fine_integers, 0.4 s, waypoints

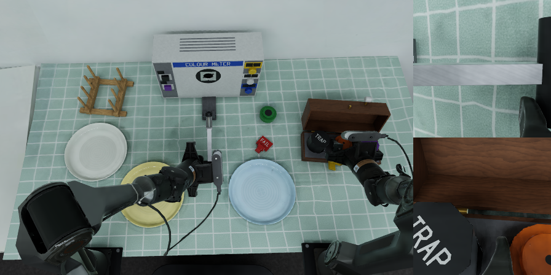R 319 -378 42, 77 0 -64, -1 -100 -1, 50. L 263 32 33, 48 -23 -85, -87 -1 -49, 18. Camera 3 -5 858, 38 2 -92, 0 -100 -2
31900,-37809,4172,-28366,215,-13278,4979,26312,3200,3322,-19564,20632,-7611,1777

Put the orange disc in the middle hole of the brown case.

31534,-37790,4057,-28421,214,-13160,6211,26129,3110,3157,-19664,20701,-7577,0
